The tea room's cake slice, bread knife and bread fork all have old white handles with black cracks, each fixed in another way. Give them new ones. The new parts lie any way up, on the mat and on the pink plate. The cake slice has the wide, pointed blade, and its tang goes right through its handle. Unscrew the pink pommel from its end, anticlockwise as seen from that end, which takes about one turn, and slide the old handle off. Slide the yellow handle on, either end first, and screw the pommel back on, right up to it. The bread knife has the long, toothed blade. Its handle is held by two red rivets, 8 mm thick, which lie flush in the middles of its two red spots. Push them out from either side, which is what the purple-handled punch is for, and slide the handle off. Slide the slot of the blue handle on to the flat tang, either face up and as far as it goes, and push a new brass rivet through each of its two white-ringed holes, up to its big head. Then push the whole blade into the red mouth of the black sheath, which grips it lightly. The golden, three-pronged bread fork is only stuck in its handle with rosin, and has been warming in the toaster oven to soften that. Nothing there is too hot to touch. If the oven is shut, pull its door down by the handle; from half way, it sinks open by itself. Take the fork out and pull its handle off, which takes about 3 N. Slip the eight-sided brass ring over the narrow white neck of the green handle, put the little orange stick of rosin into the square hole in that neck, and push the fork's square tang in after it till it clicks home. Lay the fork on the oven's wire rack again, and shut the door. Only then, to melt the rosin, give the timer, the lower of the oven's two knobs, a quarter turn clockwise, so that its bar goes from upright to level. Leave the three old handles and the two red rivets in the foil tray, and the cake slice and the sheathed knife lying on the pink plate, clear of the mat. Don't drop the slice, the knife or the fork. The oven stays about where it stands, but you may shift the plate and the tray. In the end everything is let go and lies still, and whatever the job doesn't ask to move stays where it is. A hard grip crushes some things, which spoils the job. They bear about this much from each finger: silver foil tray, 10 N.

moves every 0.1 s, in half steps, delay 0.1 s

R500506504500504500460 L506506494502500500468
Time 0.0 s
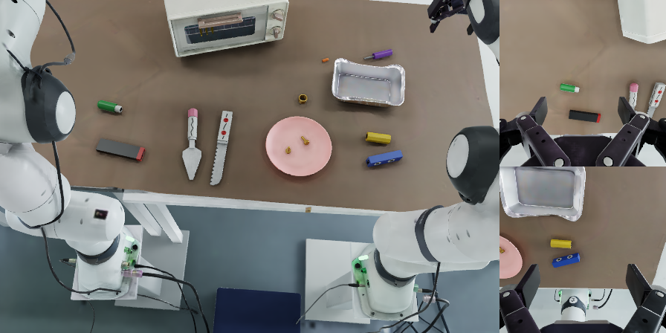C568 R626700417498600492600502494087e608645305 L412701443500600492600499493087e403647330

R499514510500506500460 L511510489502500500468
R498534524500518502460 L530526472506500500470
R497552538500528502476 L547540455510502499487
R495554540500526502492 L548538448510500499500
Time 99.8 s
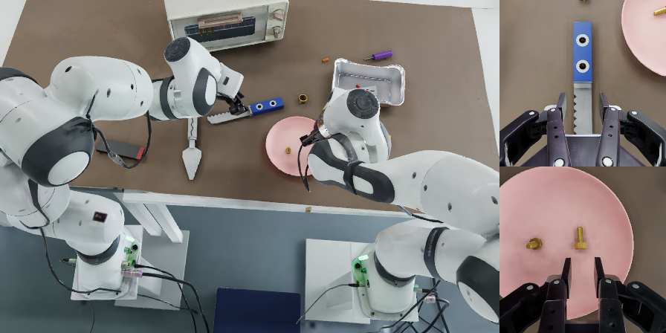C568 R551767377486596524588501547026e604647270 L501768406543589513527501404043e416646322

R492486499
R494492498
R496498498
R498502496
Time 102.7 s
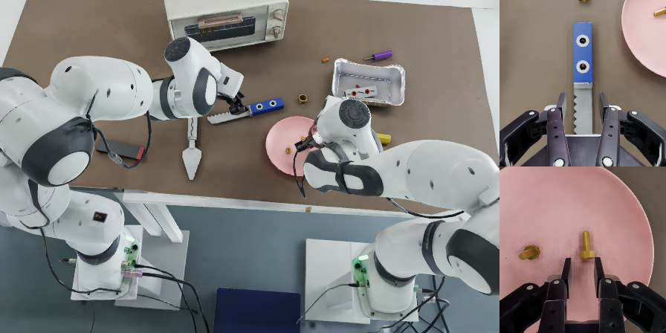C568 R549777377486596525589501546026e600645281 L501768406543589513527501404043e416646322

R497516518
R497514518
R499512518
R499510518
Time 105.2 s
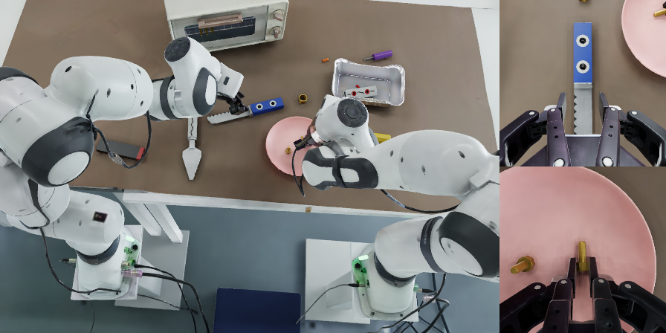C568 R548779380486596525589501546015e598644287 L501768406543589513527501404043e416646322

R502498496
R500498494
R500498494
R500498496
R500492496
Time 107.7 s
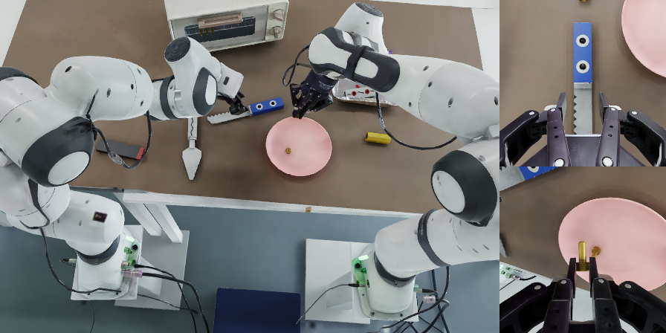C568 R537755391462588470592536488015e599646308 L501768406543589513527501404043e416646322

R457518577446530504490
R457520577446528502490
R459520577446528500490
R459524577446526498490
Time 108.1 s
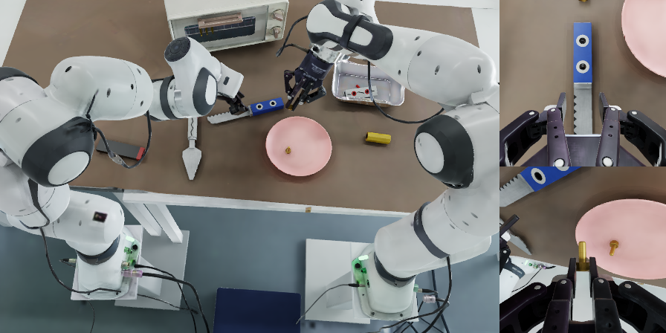C568 R532754396457578455590531469015e597651325 L501768406543589513527501404043e416646322

R461528577446524498490
R463538575444524496490
R465546575444524496490
R467554573445522494490
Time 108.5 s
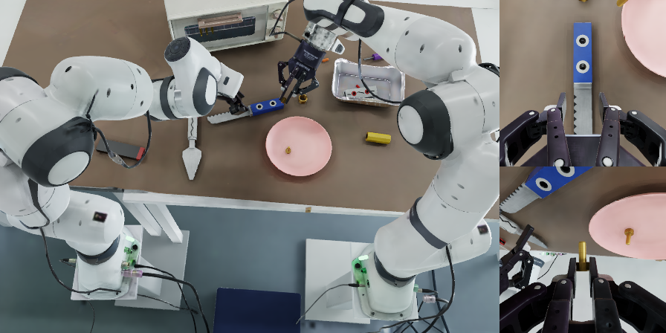C568 R528754402455567441587519455015e595659340 L501768406543589513527501404043e416646322

R469560570445520494490
R473562564454516495490
R478562558462514497490
R484558551472512498490
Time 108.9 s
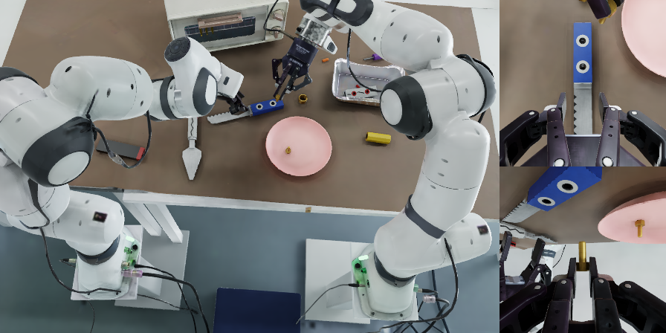C568 R524759406454555430585505448015e593671353 L501768406543589513527501404043e416646322

R489550543480512499490
R492542535486510499490
R494540530488510499490
R494540529488510501490
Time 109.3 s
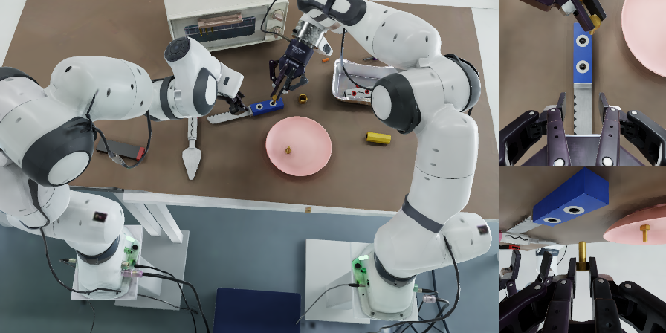C568 R523763409454551428584501446015e592677358 L501768406543589513527501404043e416646322

R496536526490510501490
R496538524490508501490
R496538524492508501490
R496536524492508501490
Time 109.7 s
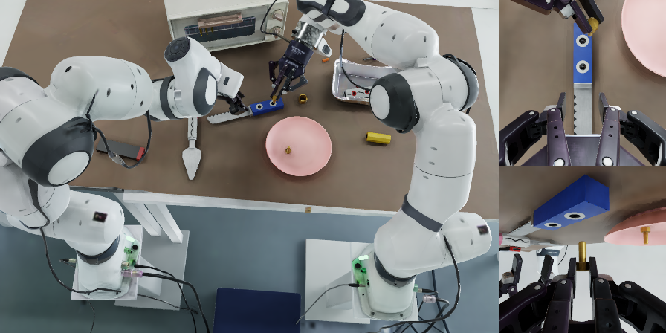C568 R523764409453551427584500446015e592678359 L501768406543589513527501404043e416646322

R496534524492508501490
R496532524492508501490
R496532524492508501490
R496530524492508501490
R496530522492508501490
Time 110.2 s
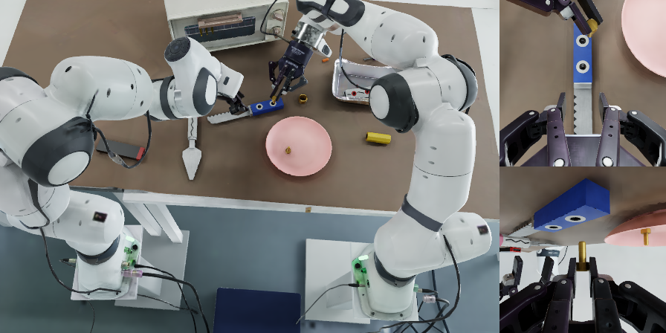C568 R523765409453551428584500446015e592680360 L501768406543589513527501404043e416646322

R497528520492508503490
R497524514494506502490
R498518506494504502490
R498508500
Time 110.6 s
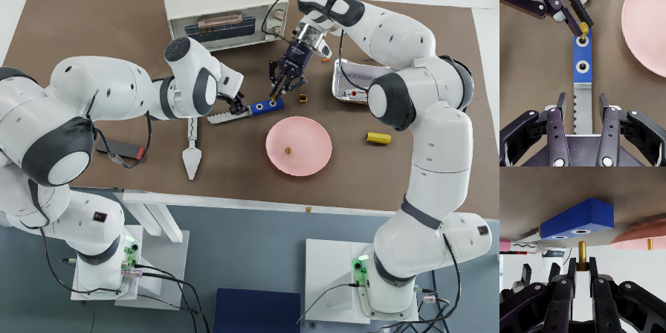C568 R523769412451548428582499443015e592683362 L501768406543589513527501404043e416646322

R496498498
R498494496
R500492496
R502496496
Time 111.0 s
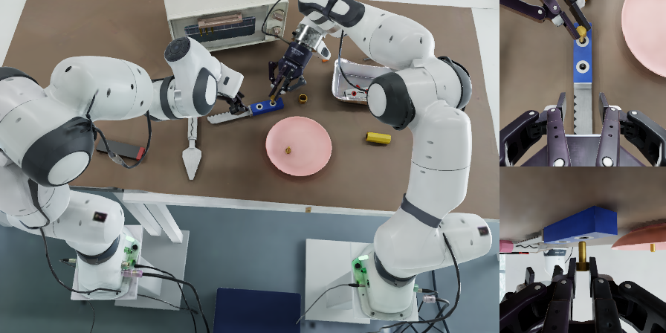C568 R522769412450547427582499443015e593684363 L501768406543589513527501404043e416646322

R504498496
R504498496
R504498496
R504498496
R504498496
R504498496
R506502496
R508508493
R508510493
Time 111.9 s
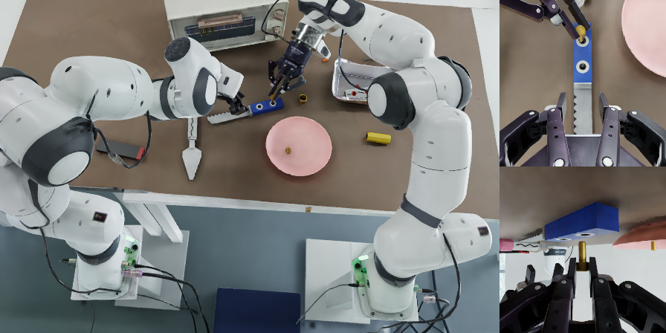C568 R522768412450547427582499443015e593684363 L501768406543589513527501404043e416646322

R508510493
R506508496
R506506498
R506506498
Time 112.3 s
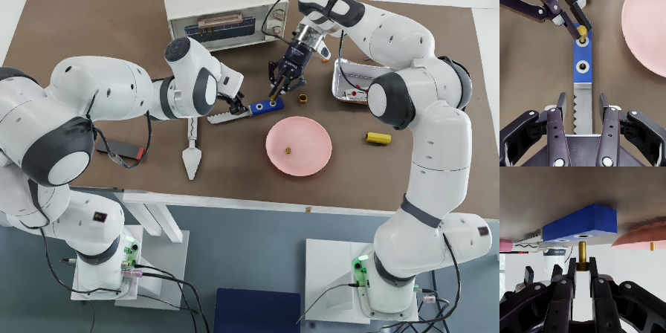C568 R523769412450547427582498443015e593684363 L501768406543589513527501404043e416646322

R506506498
R504504498
hold
hold
R498504502
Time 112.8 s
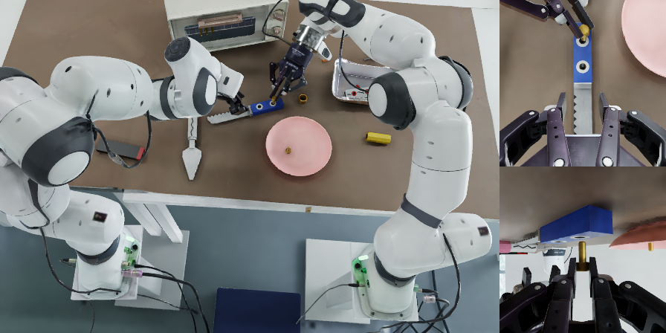C568 R523769411450547427582498443015e593684363 L501768406543589513527501404043e416646322

R498504502
R498506502
R500504502
hold
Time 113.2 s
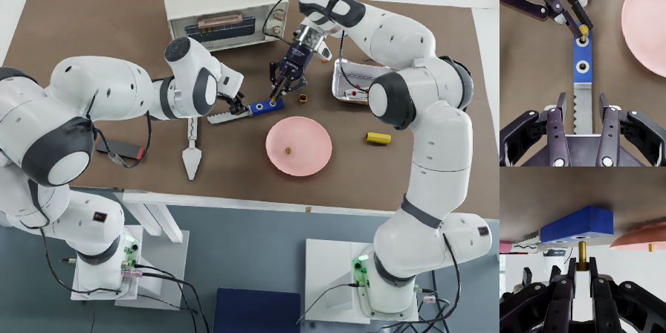C568 R523769412450547428582498443015e593684363 L501768406543589513527501404043e416646322

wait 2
R500502500
R500504500
R500506500
R498508500
R498510500
R498514502
R498518502
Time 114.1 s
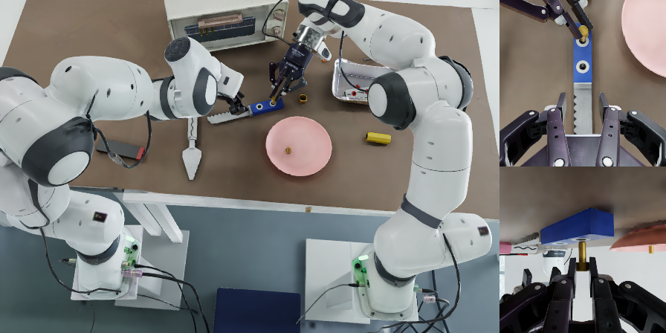C568 R523770412450548428582499443015e593684363 L501768406543589513527501404043e416646322

R498520502
R498522502
R498524502
R498524502
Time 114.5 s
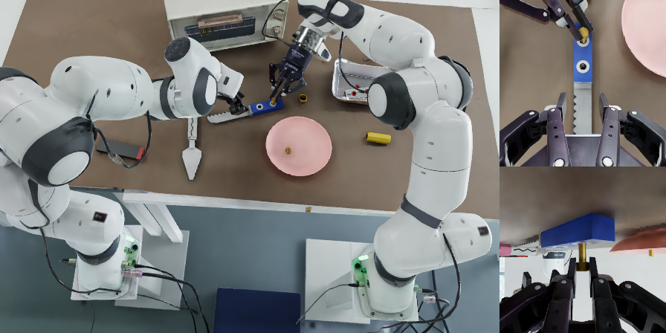C568 R523771411450548428582499443015e593684363 L501768406543589513527501404043e416646322

R498522504
R498518504
R498516504
R498514506
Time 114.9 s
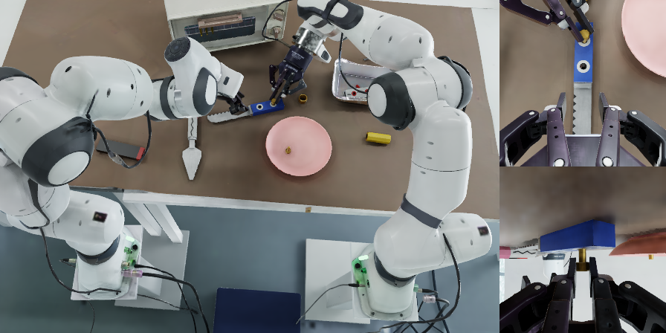C568 R523772411450548428582499443015e593684363 L501768406543589513527501404043e416646322

R498512506
R496512506
R496508506
R497504508
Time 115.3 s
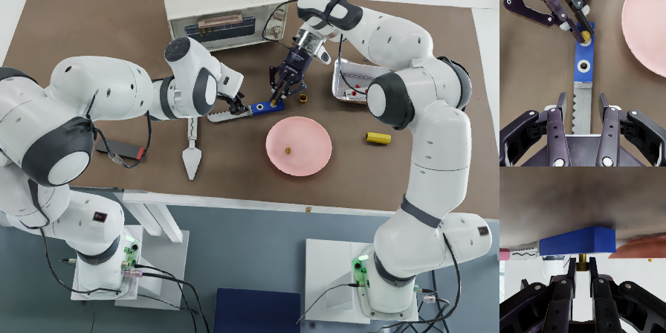C568 R523774411450548427582498443015e593685363 L501768406543589513527501404043e416646322

R497498508
R498496506
R498496502
hold
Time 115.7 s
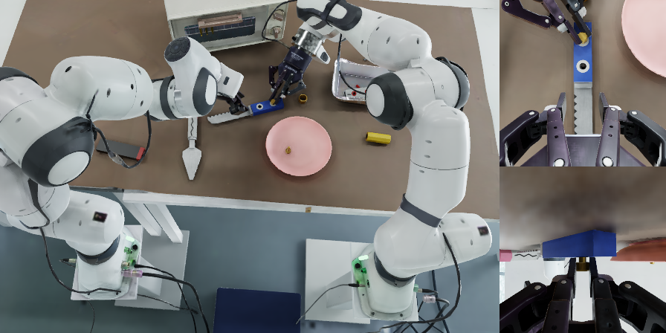C568 R523774412450548428582499443015e592686364 L501768406543589513527501404043e416646322

R502496496
R502496496
R502496496
R502496496
R502496498
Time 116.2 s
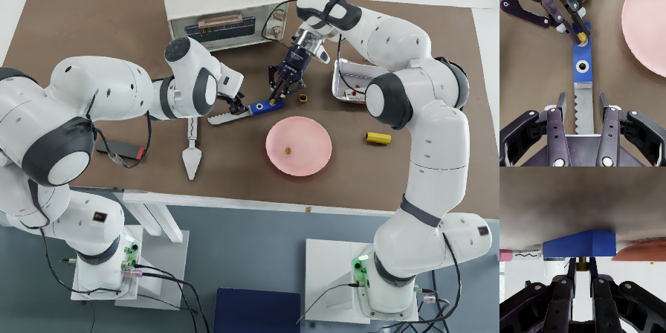C568 R523774412450548428582499443015e592686364 L501768406543589513527501404043e416646322

hold
hold
hold
R500500500500500500514
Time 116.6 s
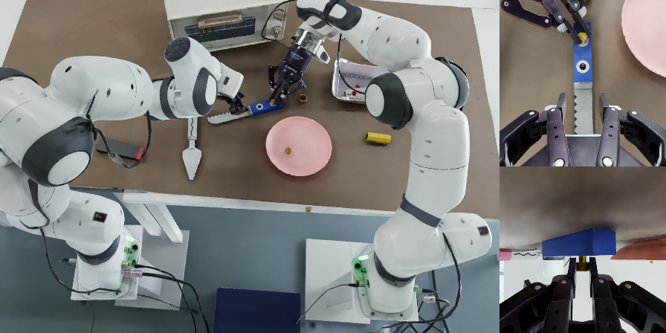C568 R523774412450548427582499443015e592686364 L501768406543589513527501404043e416646322

R500500500500500500511
R500500500500500500511
hold
hold
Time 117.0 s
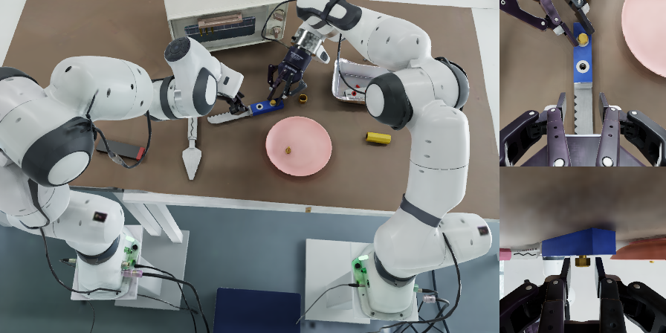C568 R523774412451548427582499443026e592686364 L501768406543589513527501404043e416646322

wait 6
R500498500
R500494500
R500484500
R500474500
R500466500
R500460498
R502464496
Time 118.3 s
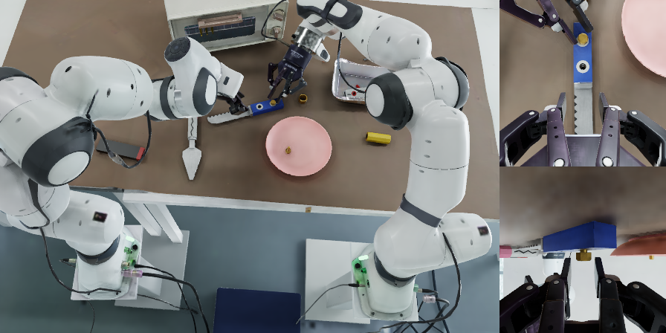C568 R523772413451548427583499444026e592686364 L501768406543589513527501404043e416646322

R502468494
R502476494
R502482494
R501484492
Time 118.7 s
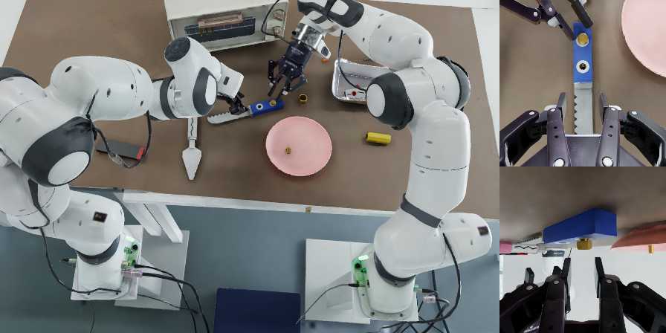C568 R523769413451548427583499444026e592685363 L501768406543589513527501404043e416646322

R503486490502502498500
R509488485504502496500
R515490479508502493500
R518498475510502493500
R520506474510502493500
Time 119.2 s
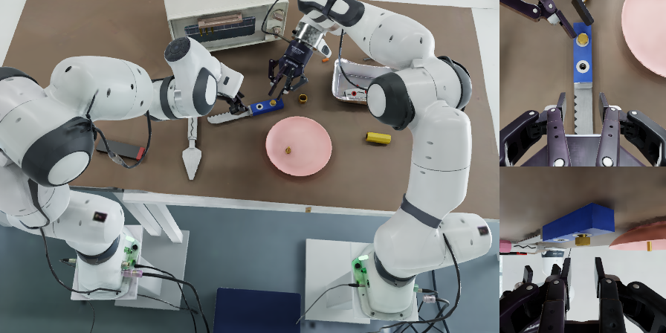C568 R524768412452550428583498444026e593683362 L501768406543589513527501404043e416646322

R516514477510504495500
R515520481508502497500
R511518485508502499500
R509520487508500499500
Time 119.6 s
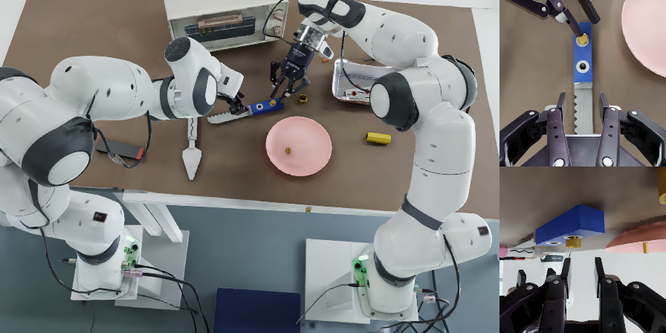C568 R525770410453552429582497443026e593680361 L501768406543589513527501404043e416646322

R507520489508500501500
R507518491506500502500
R505518492506500502500
R506516494506500502500
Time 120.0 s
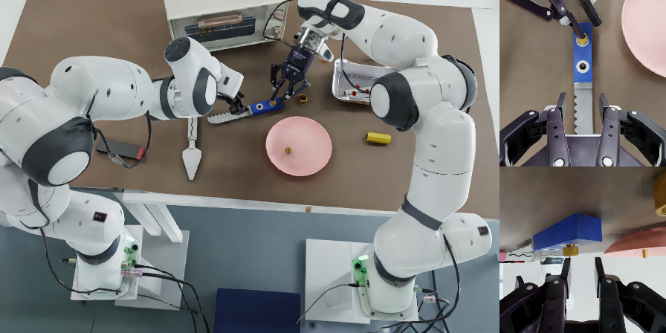C568 R525771410453552429582496443026e593680361 L501768406543589513527501404043e416646322

R506516494508500501500
R506514494508500501500
R506514494506500502500
R506512494506500502500
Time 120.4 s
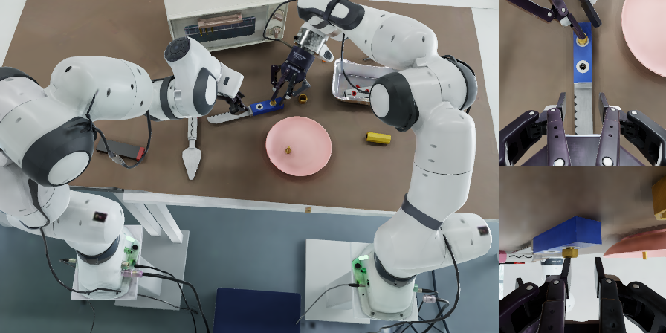C568 R525772410453552429582496443026e593680361 L501768406543589513527501404043e416646322

R506510494506500502500
R504508494
R504508494
R504508494
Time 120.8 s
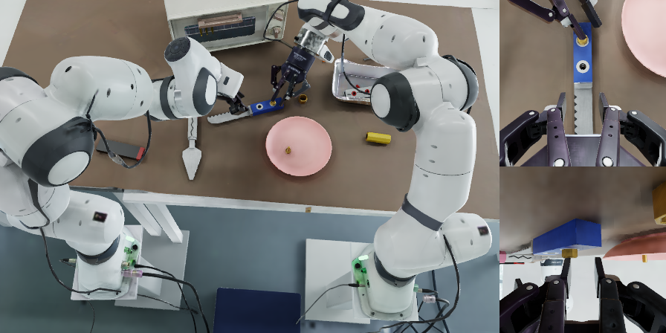C568 R526772410452554430582499443026e593679360 L501768406543589513527501404043e416646322

R504508494
R502508496
R500508498
R498506500
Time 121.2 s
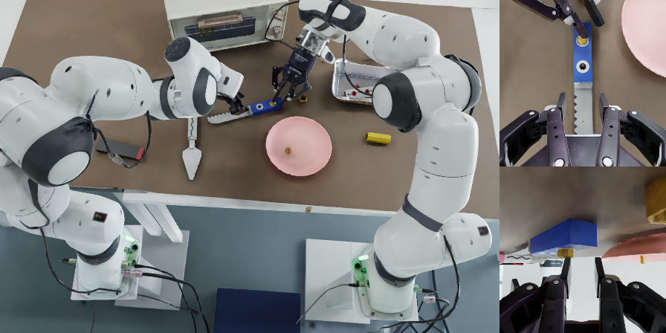C568 R526772409452554431582499443026e593678359 L501768406543589513527501404043e416646322

R498506500
R498506500
R498506500
R498506500
R498506500
R498506500
R498506500
R500502504
R503496508
R509480515500500500507
R518464525500498500507
R525452516502496500507
R529438506504492500500
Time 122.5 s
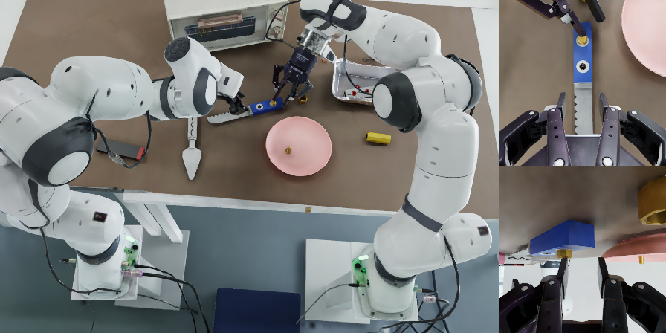C568 R528772410452555432581499442033e594677358 L501768406543589513527501404043e416646322

R526440472506486498500
R524446440508482497500
R519458430508482497500
R516468415508482497500
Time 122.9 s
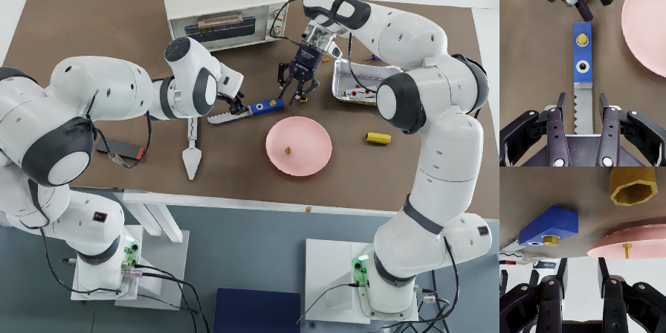C568 R533767406458558430585499448033e594672354 L501768406543589513527501404043e416646322

R514478411512482495500
R512482409512482495500
R507482429510486497500
R504482438510488497500
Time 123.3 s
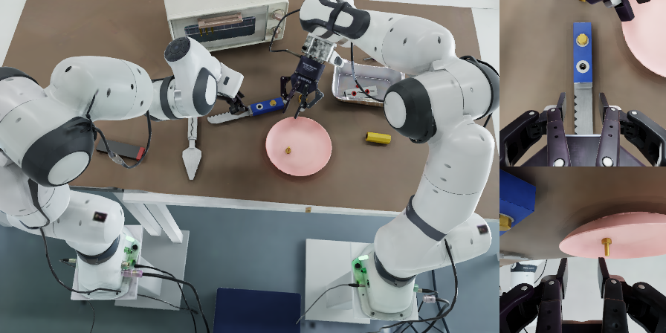C568 R535767393465562430589500455033e594664346 L501768406543589513527501404043e416646322

R502482450510490497500
R503484456508490497500
R499482462506490498500
R498482470506492500500
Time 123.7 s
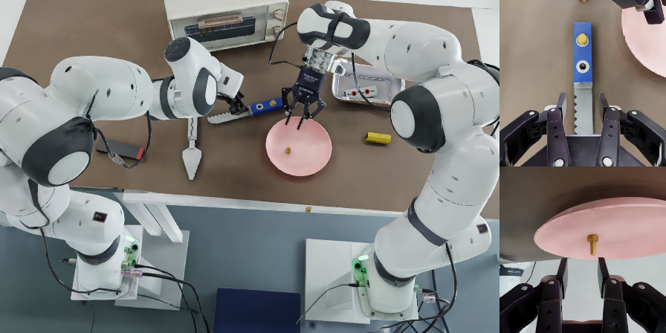C568 R537767385469565430591500459033e594659340 L501768406543589513527501404043e416646322

R494482478506494500500
R495482486506494500500
R493482488504494500500
R493480488504494500500
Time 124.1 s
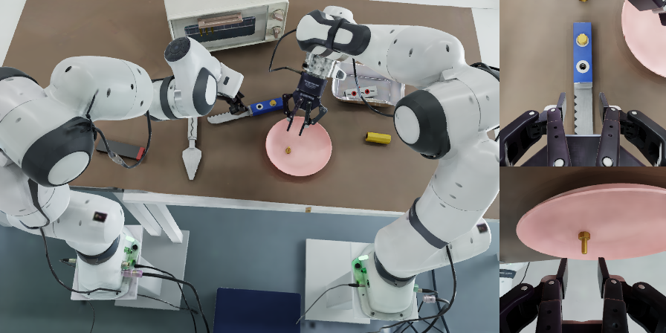C568 R538768381470566431592500461033e594657337 L501768406543589513527501404043e416646322

R491482489504494500500
R491482491504494500500
R490480497504496500500
R490480503
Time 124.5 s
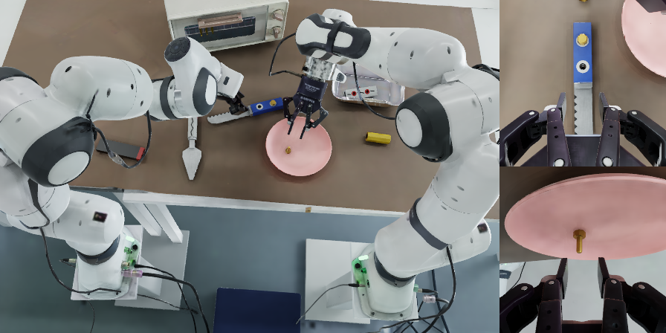C568 R538768379472566431593500462033e594656335 L501768406543589513527501404043e416646322

R488480507
R488480507
R488480507
R491482509
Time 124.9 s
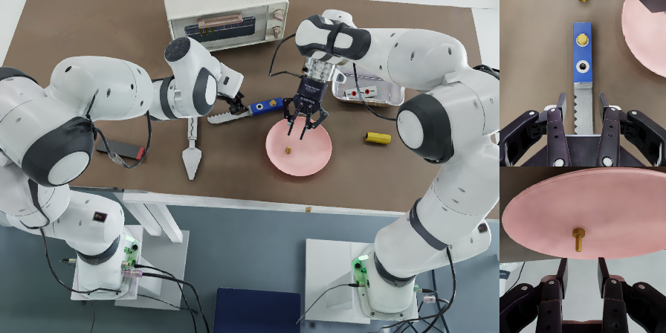C568 R537767379472567431593501463033e594655334 L501768406543589513527501404043e416646322

R493484509
R497490510
R499494508
R500498506
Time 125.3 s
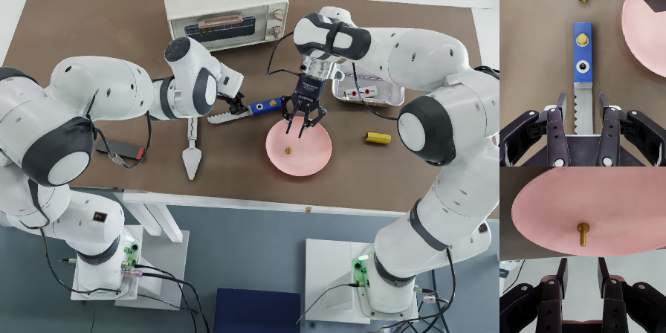C568 R537765379472568432593502464033e594655333 L501768406543589513527501404043e416646322

hold
hold
hold
hold
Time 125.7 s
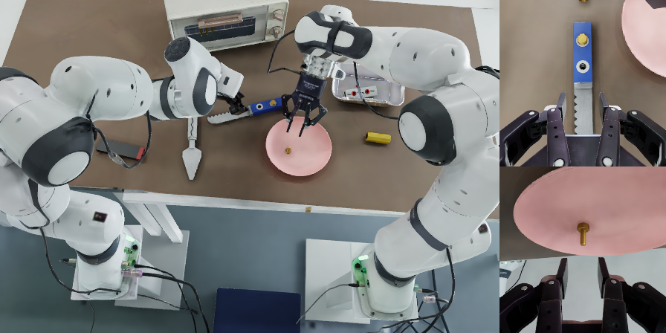C568 R537765380472568432593501463033e595655333 L501768406543589513527501404043e416646322

R498504500
R498504502
R498506502
R498504502
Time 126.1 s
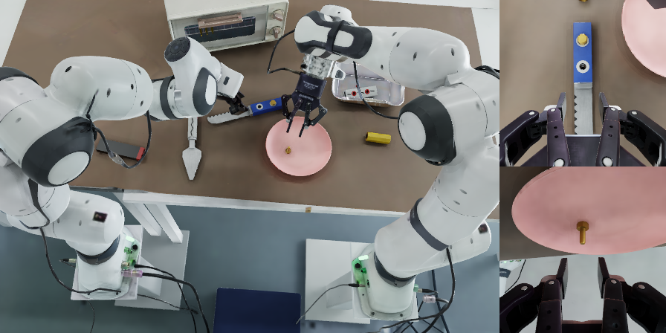C568 R537765380472567431593501463033e595655334 L501768406543589513527501404043e416646322

hold
hold
hold
hold
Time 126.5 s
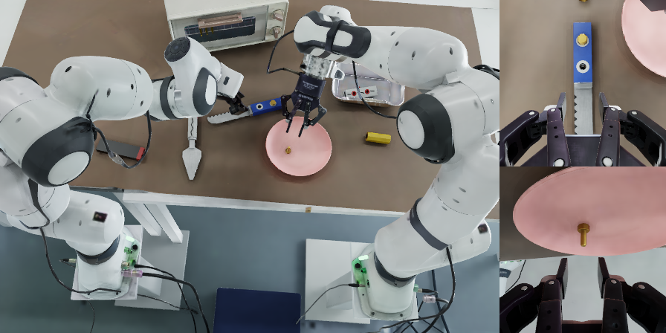C568 R536765380472567431593501463033e594656335 L501768406543589513527501404043e416646322

hold
R500502496
R500506494
R497516488
R497528482500502500500
R494540476500504498500
R492546474
R492540478504506500500
R491536481504506500500
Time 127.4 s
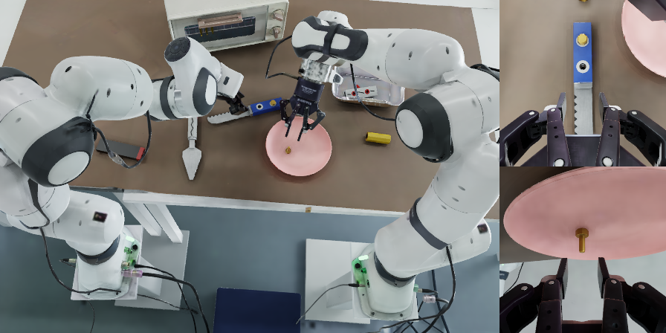C568 R536770377473566430593499463033e594656335 L501768406543589513527501404043e416646322

R491532481504504502500
R489530483504504502500
R489524485504504502500
R489524487504504502500
